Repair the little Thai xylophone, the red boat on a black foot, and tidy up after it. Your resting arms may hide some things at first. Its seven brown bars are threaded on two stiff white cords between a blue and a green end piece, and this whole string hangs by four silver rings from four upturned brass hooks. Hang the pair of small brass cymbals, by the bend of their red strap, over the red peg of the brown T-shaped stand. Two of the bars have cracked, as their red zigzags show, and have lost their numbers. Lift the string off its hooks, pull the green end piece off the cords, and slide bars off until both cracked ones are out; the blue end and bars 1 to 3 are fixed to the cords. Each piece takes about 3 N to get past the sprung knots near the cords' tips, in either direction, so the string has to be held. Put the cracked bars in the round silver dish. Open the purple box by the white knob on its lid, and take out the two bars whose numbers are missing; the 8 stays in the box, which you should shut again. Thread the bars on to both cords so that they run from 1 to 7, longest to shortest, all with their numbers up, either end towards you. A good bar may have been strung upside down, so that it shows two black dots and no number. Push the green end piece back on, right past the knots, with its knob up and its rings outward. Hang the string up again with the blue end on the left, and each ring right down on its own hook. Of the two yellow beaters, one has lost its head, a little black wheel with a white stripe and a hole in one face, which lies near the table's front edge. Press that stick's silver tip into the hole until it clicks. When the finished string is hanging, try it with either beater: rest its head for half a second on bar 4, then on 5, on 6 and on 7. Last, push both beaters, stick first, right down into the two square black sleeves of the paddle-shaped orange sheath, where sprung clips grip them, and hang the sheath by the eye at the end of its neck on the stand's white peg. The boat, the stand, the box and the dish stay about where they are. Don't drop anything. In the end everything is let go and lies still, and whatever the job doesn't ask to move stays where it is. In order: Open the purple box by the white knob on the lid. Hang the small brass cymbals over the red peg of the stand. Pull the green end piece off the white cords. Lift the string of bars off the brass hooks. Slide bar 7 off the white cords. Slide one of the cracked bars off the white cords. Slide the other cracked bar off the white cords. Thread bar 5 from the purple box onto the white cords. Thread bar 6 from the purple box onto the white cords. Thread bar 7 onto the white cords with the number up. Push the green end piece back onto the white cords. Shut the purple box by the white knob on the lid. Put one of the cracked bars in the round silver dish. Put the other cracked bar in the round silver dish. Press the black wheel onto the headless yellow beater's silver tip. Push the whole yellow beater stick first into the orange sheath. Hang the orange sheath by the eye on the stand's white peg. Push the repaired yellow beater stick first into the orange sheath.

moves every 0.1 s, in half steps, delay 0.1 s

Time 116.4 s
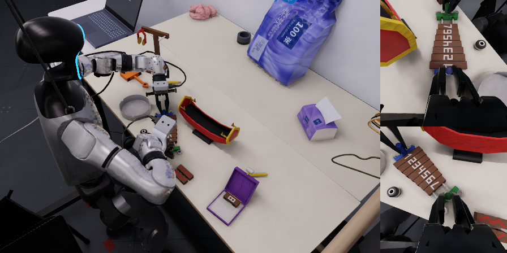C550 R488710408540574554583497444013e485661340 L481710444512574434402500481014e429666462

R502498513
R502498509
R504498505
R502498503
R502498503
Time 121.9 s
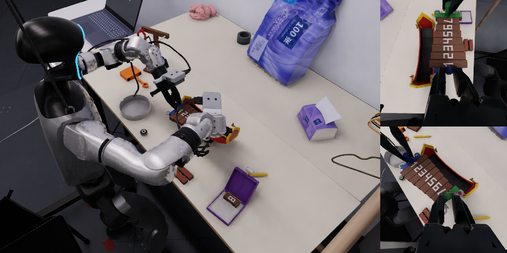C550 R517679403502574567600497500014e486639339 L495681424545577454431497428014e438656460

L505486494498502494490
R499504498 L505490494
R499506498 L504492495
R499506498 L501496494
R497504500 L501496494
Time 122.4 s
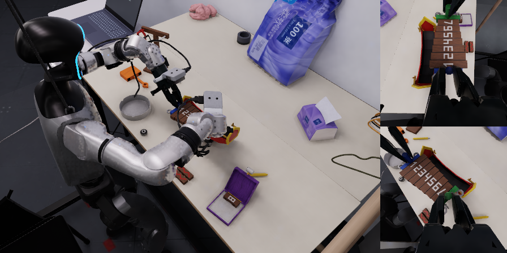C550 R518678403503574567600497498014e486639339 L496680424546576454431498428014e438656460

R497504500 L500498497
R497504500
hold
hold
hold
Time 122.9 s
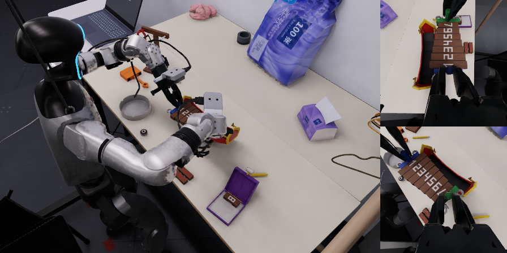C550 R518679402503574567600498498014e487639340 L496679424547575453430499428014e438656460

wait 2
R514498519 L515502516
R529500535500496500490 L527502532
R547498549 L543500547503498500490
R554496552 L550500550
R551504544 L546506548502498499490
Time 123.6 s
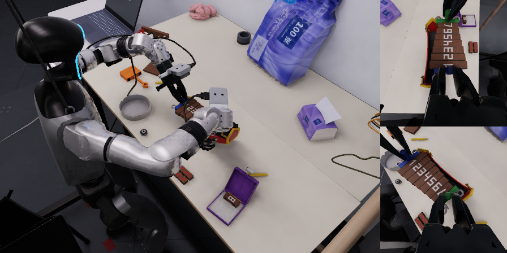C550 R523680409501575567600498500013e490641347 L501679430547575454431498427014e438653461

R543510537500500500490 L541510541
R530518523 L529518528
R522522513 L520522520
R511520504 L510520507
R506520501 L505520504
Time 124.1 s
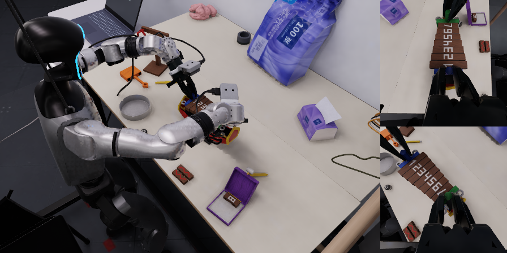C550 R530683416501574567600498500013e492644359 L508683437548575454432499427014e441651459

R501512502 L503512500
R501506502 L500506500
hold
hold
hold
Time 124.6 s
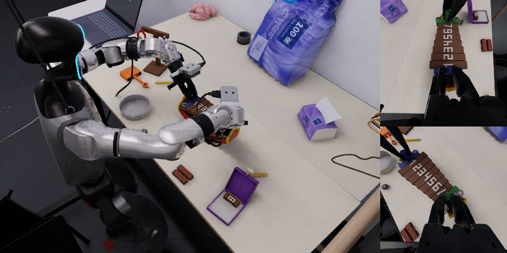C550 R530685416501574567600499500013e492645360 L508685437548575454432499427014e441653459

hold
R500508500 L500506500
R501512502 L500514500
R501518502 L502518499
R502520499 L502520499
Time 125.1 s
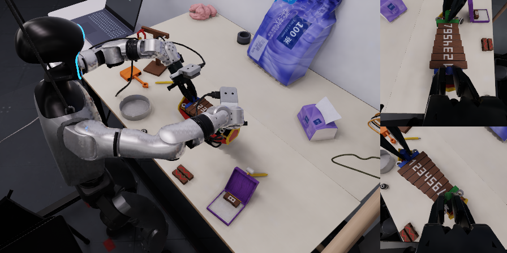C550 R530687416501574567600498501013e492646361 L508686437548575454432499427014e440653459

R502518499 L502520499
R500518500 L500518500
R500512500 L500512500
R502506499 L500506500
R500504500 L500504500
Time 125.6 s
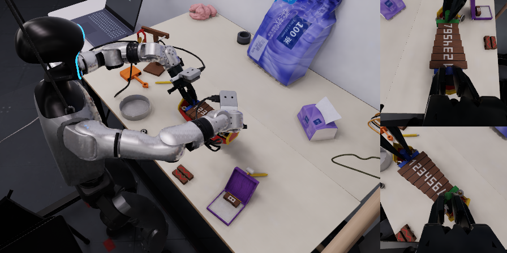C550 R530690416501574567600498501013e492648361 L508689437548575455432499427014e440655459

R500504500 L500504500
R499504498 L500504500
R499504498 L499504498
R499504498
R499504498
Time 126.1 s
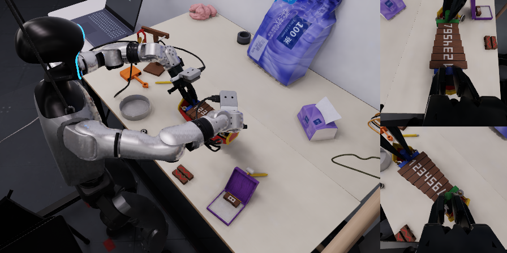C550 R530690416501574567600498501013e492648361 L508690437548575455432500427014e440655459

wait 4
R500502500500498500521 L500502500498500501521
R500502500500500500521 L500502500498500501521
R506498495500502497515 L498502504501498502514
R516492491501506494500 L498504514501494502500
R511492494 L497502510
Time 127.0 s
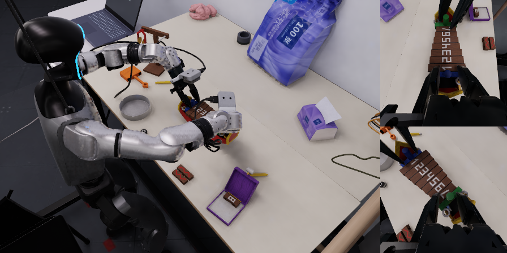C550 R529691417499574567600500503033e492648361 L508690436548575453431499428033e440656458

R506494498 L499500506
R504494499
R503474500 L500478500
R503452500 L500454500
R498446501 L500444500
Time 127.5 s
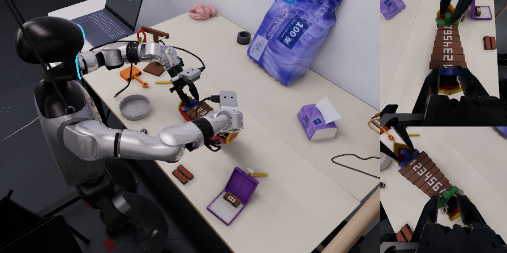C550 R530689416501574567600498501034e492647361 L508688437548575455432499427033e440655459

R496452501 L500448497
R496474501 L499470498
R497490500 L499486498
L500494500
L502494499
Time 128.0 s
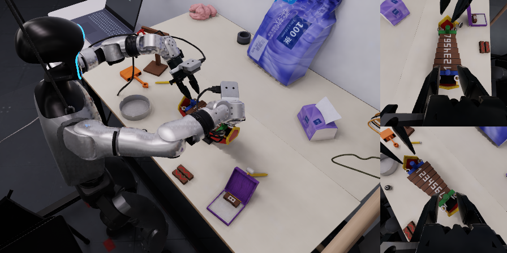C550 R530681416501574567600498501034e492643360 L508681437548575455432499427033e441650459

L502494499
L502494499
hold
hold
hold
hold
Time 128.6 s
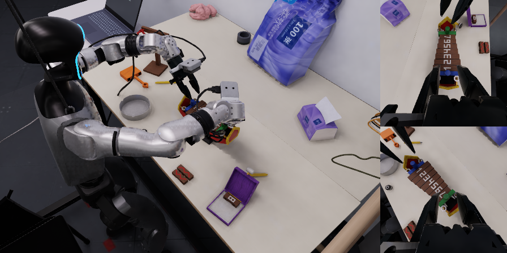C550 R530681416501574567600498501034e492643359 L508680437548575454432499427033e441651459

hold
R509492473497514502506 L493490470499502498510
R519484443494530502506 L486480438495502496510
R530490410492546503507 L477496400492504493513
R528502398494552505505 L470522380491504492509
R530516390492556506507 L468540374491504492512
R531520389492556506505 L471544382492502489508
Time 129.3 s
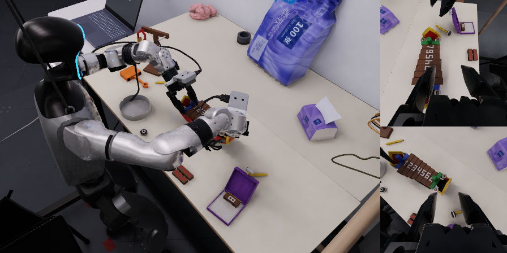C550 R537679398519577560596498472044e490640348 L504682418549571449430498429052e442658455

R534526389491556504500 L474556389494500489507
R536532388492558503500 L476564395494500489500
R528532408494548502500 L478576401496502488500
R523528430497538502500 L479586403498502487500
R514516462498522501500 L484578422499502488500
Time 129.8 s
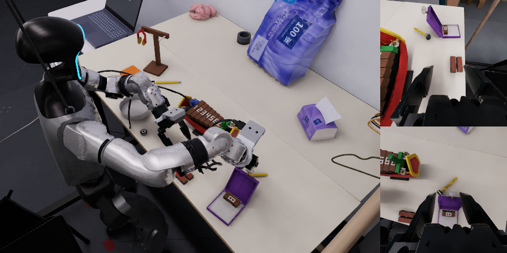C550 R544685374539582543577497436047e486640338 L498697393552564444429496430060e441676443

R509508478498510501500 L488566441498502491500
R503504490 L494540472501502494500
R504504492 L494518482
R501506494 L494506489
R502506493 L493504490
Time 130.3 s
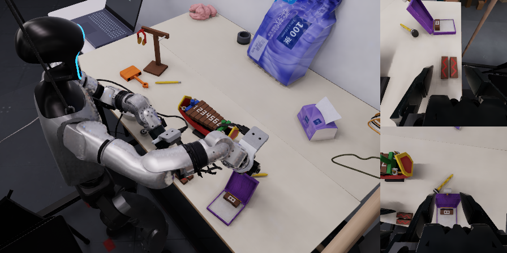C550 R545686371541582541573498431047e486640338 L497706385555561443429499430060e438682438

R500504497 L493504490
L493504490
L494502492
L495500494
L496498495
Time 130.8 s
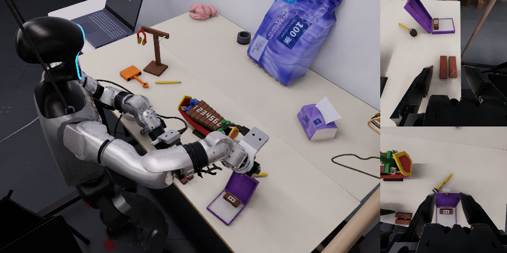C550 R545687371541582540572498431047e486641338 L496707384554562443428499431060e437683438

hold
hold
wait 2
R506518505 L506516495
R512536513 L516532491500504500500
R514542512 L517540492
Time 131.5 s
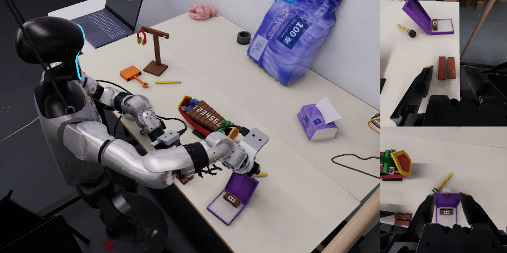C550 R545689372540582540573498431047e486642339 L496708383554561442428499431060e437683437

R512538506 L512538496
R508528501 L509526496
R506520501 L505522496
R504510499 L503514498
R503504500 L502508499
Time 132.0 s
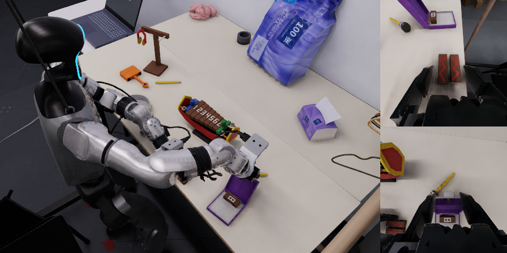C550 R547696373540582540572498431047e488646341 L498715382554561442427499432060e438683435

R502500499499498498462 L500502500500500500463
R502500499499498498462 L500502500500500500463
R502500499500498500477 L500500500500500500477
R502500499500500500489 L500500500500500500489
R500500497499500498489 L500500500500500500489
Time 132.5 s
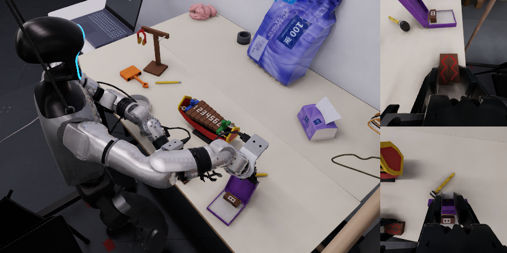C550 R547696373540582541573498431022e488646341 L499715382554561442427499432035e437684435

R499500498500500500489 L500500500500500500489
R489488488502500499490 L487476522500488500490
R479478476 L473454548500478500490
R465470467505500496490 L453436578498464501490
R457470463506498495490 L442430596497456500490
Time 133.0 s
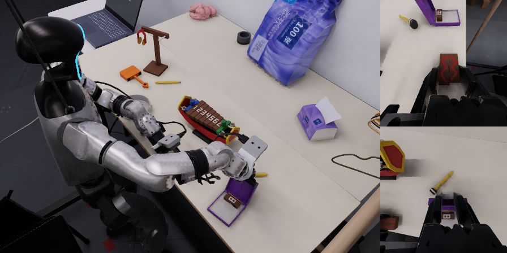C550 R545694370541581541573498431022e485644337 L495711388559562448434500425035e433685437

R450476460506498495490 L433438611499452498490
R450484460506498495490 L432446619500452497490
R450494460508498494490 L430458623503454498490
R451502462510498493490 L428466624503454498490
R453512465510498493490 L424476625504458499490
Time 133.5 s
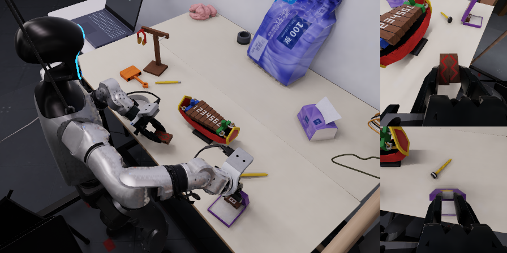C550 R534691357544579542572497431022e474637325 L480700412574561472466498406035e415691439

R457518467511496492490 L423482623503462500490
R461528469511496492490 L424488618502468499490
R463538468510498493490 L425492617500470497490
R471542475508500494490 L442492596498482494490
R476544478508500497490 L463484578496492488490e399428506
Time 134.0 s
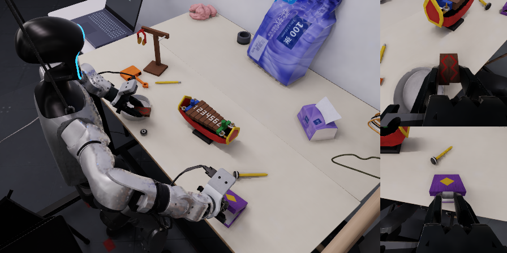C550 R525698348547575546573497431022e468633322 L461700440576565495493500400035e389684447

R482544486508500497490 L471500577500496490490
R488546487505500496490 L466514578504498495490
R493538490 L474518562505498496490
R497530490503502498490 L481518547505498496490
R498518491 L489512526
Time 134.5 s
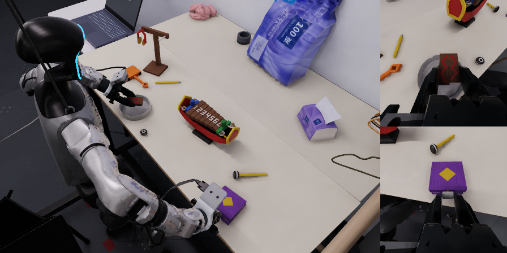C550 R522707346549572550573498431022e470638321 L454702454579561495496497400035e374673445

R498508491 L494508515
R498502494 L495504506
R498502494 L494504505
R498502494 L495504504
R497502492 L495504504
R498502494 L495504504
